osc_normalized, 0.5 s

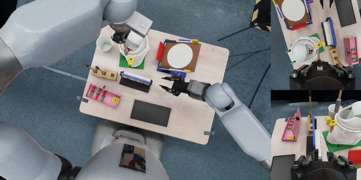R 384 -67 221, 7 67 -74, 100 -9 1, 34. L 480 135 428, 0 1 -100, -96 26 0, 14. Camera 273 36 1138, 4 1 -100, 26 -97 0

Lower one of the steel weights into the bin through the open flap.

[0.000, 0.000, 0.000, 0.000, 0.000, 0.000, 0.34, 0.124, -0.062, 0.020, 0.003, 0.004, 0.000, 1.00]
